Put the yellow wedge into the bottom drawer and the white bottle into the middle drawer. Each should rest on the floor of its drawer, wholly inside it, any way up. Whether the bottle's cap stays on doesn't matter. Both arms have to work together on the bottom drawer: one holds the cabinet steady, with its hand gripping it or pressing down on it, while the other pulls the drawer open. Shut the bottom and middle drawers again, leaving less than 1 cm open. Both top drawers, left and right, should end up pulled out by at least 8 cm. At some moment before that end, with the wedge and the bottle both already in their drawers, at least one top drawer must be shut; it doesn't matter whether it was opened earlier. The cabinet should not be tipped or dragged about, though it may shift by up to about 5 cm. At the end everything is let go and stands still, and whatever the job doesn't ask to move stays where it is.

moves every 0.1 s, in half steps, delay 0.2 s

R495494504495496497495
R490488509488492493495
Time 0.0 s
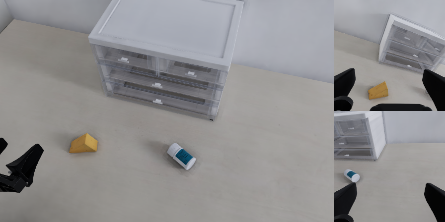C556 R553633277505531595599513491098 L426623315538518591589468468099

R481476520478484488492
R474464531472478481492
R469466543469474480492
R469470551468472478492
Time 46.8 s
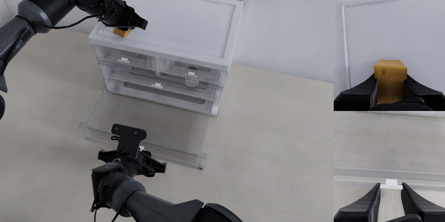C556 R484669332517575564597499476029 L476612396532578553586499450024

hold
hold
hold
hold
hold
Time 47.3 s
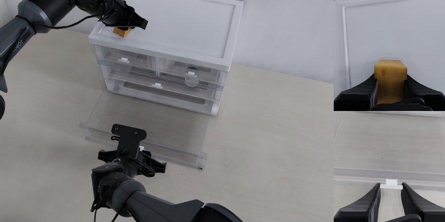C556 R484669332517575564597499476029 L476612396532578554586499450024

L498476492
L497456484
L493456456
L491466428
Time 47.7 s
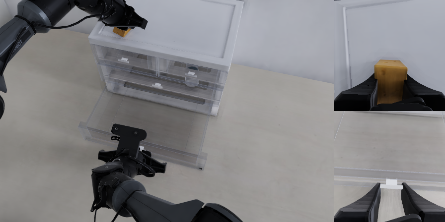C556 R484669332517575564597499476029 L476609395532577555586500450024

L492484411
L500496435
L498500438
L496502430
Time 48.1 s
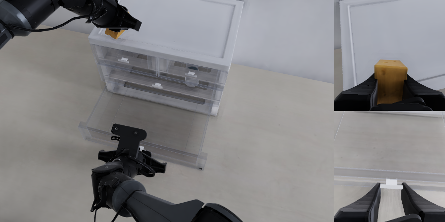C556 R484669332517575564597499476029 L473605383532578554586500450024

L494504416
L500500437
L502520445498500499500
L502542445494498500500
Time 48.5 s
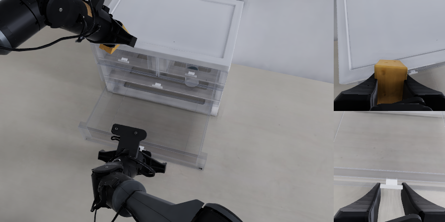C556 R484669332517575564597499476029 L472605372532578554586500450024

L503558439492498502500
L505572455491498505500
L509580474491498505500
L511586488491498505500
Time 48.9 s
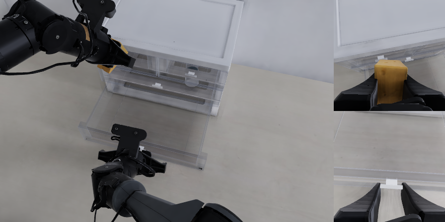C556 R484669332517575564597499476029 L471614363530580551587500450024

L511566495492498502500
L512574497489498505500
L513584496489498505500
L515598495487498506500
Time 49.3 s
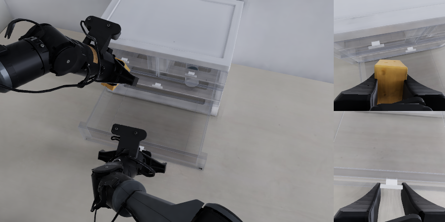C556 R484669332517575564597499476029 L472624362528583549588499452024

L511580495489498505500
L512578497489498505500
L510582499491498505500
L512596499489500505500
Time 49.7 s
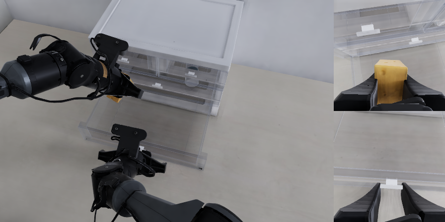C556 R484669332517575564597499476029 L473635362525585546588499453024

L509580495491500505500
L508580498493500504500
L507584502
L507596504
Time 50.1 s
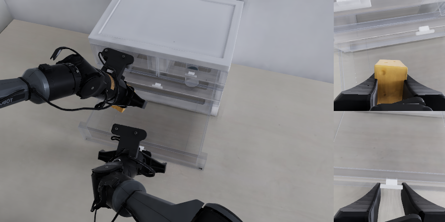C556 R484669332517575564597499476029 L474647362524587543588499453024

L504578501
L504566499
L502560499
L502548499
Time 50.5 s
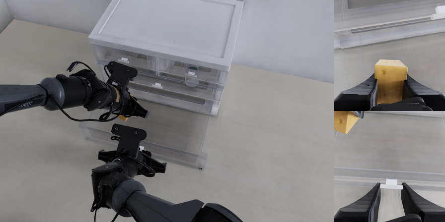C556 R484669332517575564597499476029 L474658363523588542588499453024

L501534496
L499520496496500501528
L499516496496498501528
L498516494496498501516
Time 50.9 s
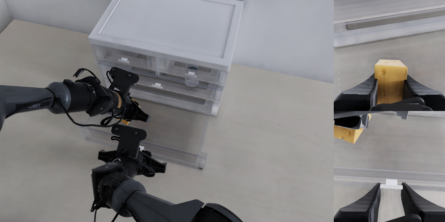C556 R484669332517575564597499476029 L475662364524587543588499453042

L496516495
L496514495
L499510496
L499506498
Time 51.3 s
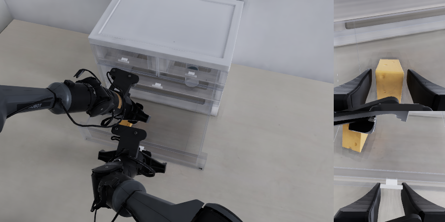C556 R484669332517575564597499476029 L475664363523588542588499453051

L499484496
L500462494
L497426490
L495396489
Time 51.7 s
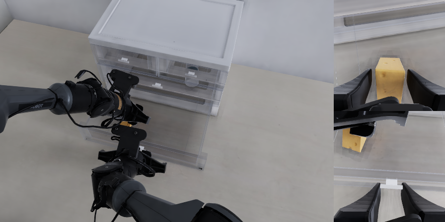C556 R484669332517575564597499476029 L474664363523588541589499454051

L489380499510498497500
L481382508517496493500
L471390521524490489500
L459396531530486489500
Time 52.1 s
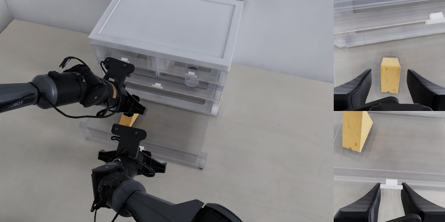C556 R484669332517575564597499476029 L473646362524585546589499455051

L451402538534484488500
L449402540535484485500
L467428529526490488500
L482456516515496494500
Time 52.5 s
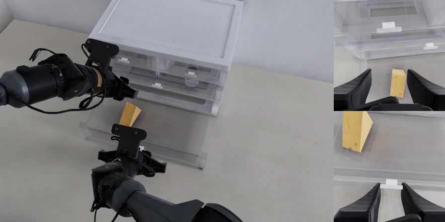C556 R484669332517575564597499476029 L466632368525575561593499463051

L492478507508498498500
L497486503
L497484503
L497484503
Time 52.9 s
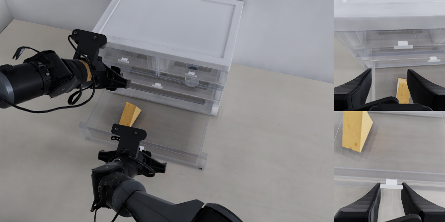C556 R484669332517575564597499476029 L464629369525573564593499464051

L498486501
L500492500
L500496500
hold
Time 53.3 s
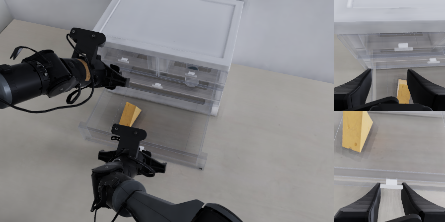C556 R484669332517575564597499476029 L464628369525572565593500464051

hold
hold
R506500521
R512500540
R517498566
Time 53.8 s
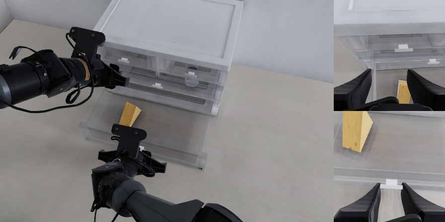C556 R484669332517575563597499476029 L464628369525571565593500464051

R521498584
R519498586
R520498588
R520498588
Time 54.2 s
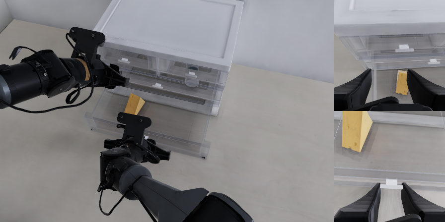C556 R488669343517576563597498476029 L464628369525571565593500464051

R519498586
R519498586
R520498588
R516498576
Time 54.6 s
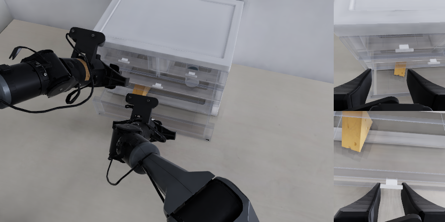C556 R491669356518576563597498476029 L464628369525571565593500464051

R513498565
R510500555
R505500538501500504526
R501500523501500504526
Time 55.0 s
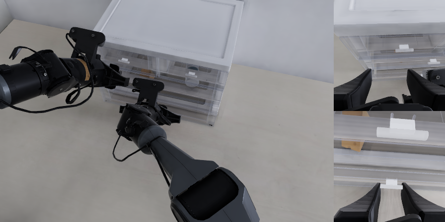C556 R494669367518576563597497476029 L464628369525571565593500464051

R491502513504500507514
R478506511505498509500
R474506512505498511500
R476506509505498511500
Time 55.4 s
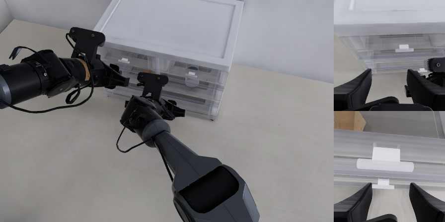C556 R498668369521576562597494475053 L464628369525571565593500464051

R478506509505498509500
R479504508505496509500
R483500507504496507500
R483496484503496503500
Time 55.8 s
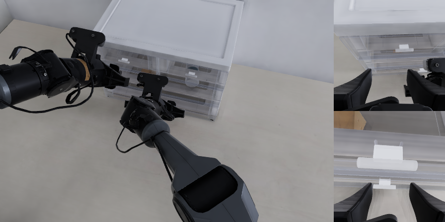C556 R497669369520576562596496474053 L464628369525571565593500464051

R482492461
R502456445504496501500
R522418439506496500500
R540388451510496499500
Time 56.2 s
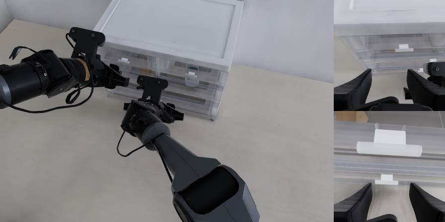C556 R497669365518576563597497475053 L464628369525571565593500464051

R552376464510496499500
R562378471510496497500
R569382471509496495500
R570384469507494496500
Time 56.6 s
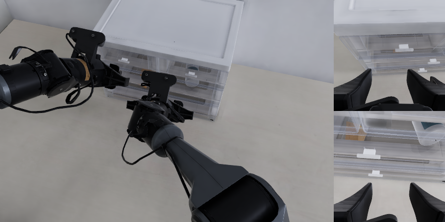C556 R505647360516571568597500478053 L464628369525571565593500464051

R567388466505494496500
R544426472
R521466479
R506498484
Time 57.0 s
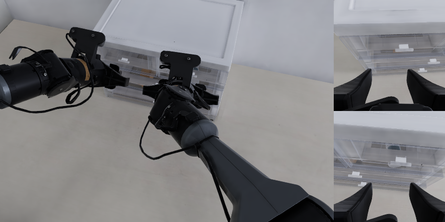C556 R514630358515567572598500480053 L464628369525571565593500464051

R502508485
R502506485
R502502487
R502500491
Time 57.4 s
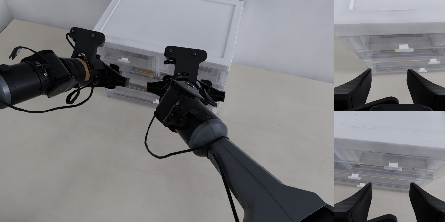C556 R514630357514568572598500481053 L464628369525571565593500464051

R500498494
hold
hold
hold
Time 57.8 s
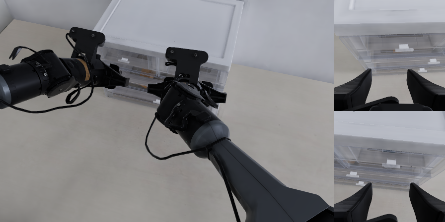C556 R515630356515569571598499480053 L464628369525571565593500464051

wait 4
R502504514500500500495 L517502509
R504506526500500500495 L532504516
R506506534 L541506519
R508508535 L540512515
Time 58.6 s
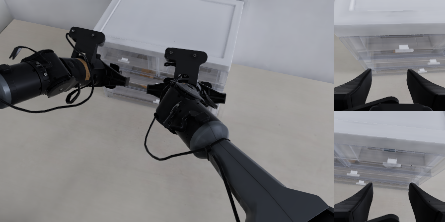C556 R514630356515569571598499481049 L465627370526571566594499465051

R507510531 L533514511
R505508525 L521512508
R505506524 L515510510
R505504524 L510510514
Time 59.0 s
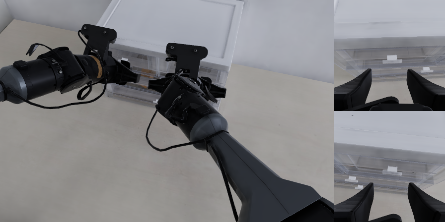C556 R515631360515569571598499481049 L471628372527570566593499464051

R505504524 L511510516
R505504524 L509510516
R507504523 L508510514
R506504519502502501495 L505510511495500504495
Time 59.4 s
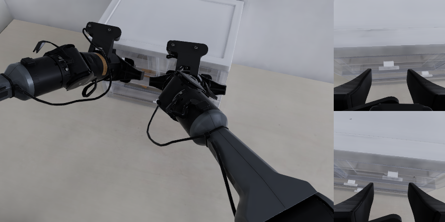C556 R515631362515569571598499481049 L472628375527570567593499464051

R504504513502502501495 L502512506495500504495
R503504512502502501492 L499512502495498504492
R503504512502500499492 L499510502497498503492
R503504512502500499492 L499510502497498503492
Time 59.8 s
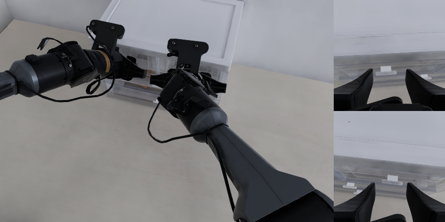C556 R516631363515569571598499481042 L474628375527570566593499463044

R503504512502500499492 L499510502497498503492
R503502510502500501492 L499508502497498503492
R500498508502500501492 L500506500498500501492
R498496507502500501492 L502506499498500501492
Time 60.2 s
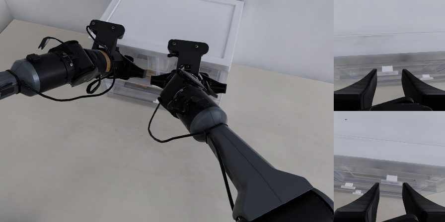C556 R516632364515569571598498481029 L473628376525571566593500464032

R500496506502500501492 L504504499500502500492
R499496504501500502495 L504504499499502498492
R499496502501500502506 L504504499499502498495
L504504499500502500506
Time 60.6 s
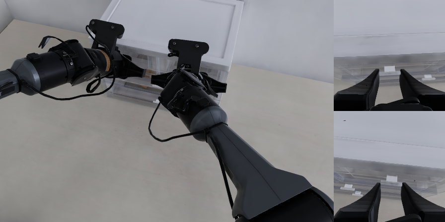C556 R516632364515569571598499480029 L472628376525571566594500465029

L504504499
L504504499
L504504499
L504504499
L504502499
L503502497
L501502498
L501502498
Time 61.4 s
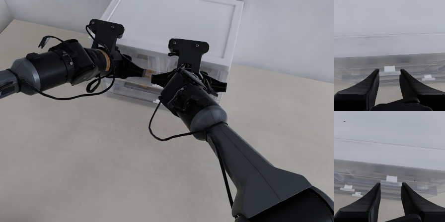C556 R516632364515569571598499480029 L472628376525571565593500465029

L503502497
L501502498
hold
L501502498
R491498471 L493504469
R483500442 L486504439
R483502436 L485504434
R480500427 L482504426
R478500419 L478504419
